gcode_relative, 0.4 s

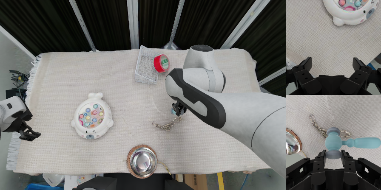R 455 -155 143, -41 0 -91, 58 -77 -25, 31. L 312 490 192, 0 -3 -100, -69 -72 2, 84. Camera 249 5 859, 35 4 -93, 9 -100 -1

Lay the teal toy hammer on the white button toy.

T1 G91 G1 X-20.2 Y107.6 Z0.9 A8.3 B-12.1 C0.0 S0.1
